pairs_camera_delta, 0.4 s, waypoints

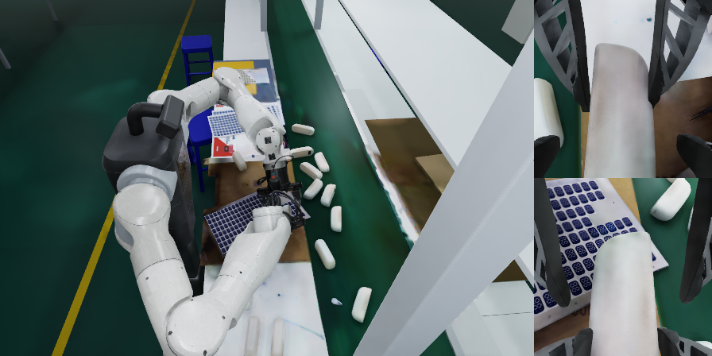R 56 150 1071, 20 9 98, 97 -14 -18, 37. L 59 119 1099, 17 97 16, -97 14 18, 73. Camera 995, 0 -71 -71

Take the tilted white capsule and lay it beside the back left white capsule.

R: position x=-16 y=+108 z=-42 rotation rx=+2.2 ry=-3.4 rz=+8.8 grip=-14 | L: rotation rx=+0.0 ry=+0.0 rz=+0.1 grip=+1
